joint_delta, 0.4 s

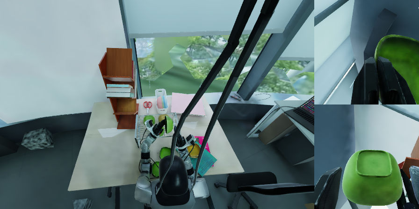R joints -25 -3 10 -34 80 0 9, 272 -57 365, 49 26 83, 86 0 -50, 69. L joints -53 3 11 4 -91 38 -25, 336 7 380, 25 -54 80, -81 34 48, 2. Camera -115 66 1021, 67 -3 -74, -6 -100 -1

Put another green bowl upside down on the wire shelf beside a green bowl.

R437534502523485486457500 L499500500500500500500498
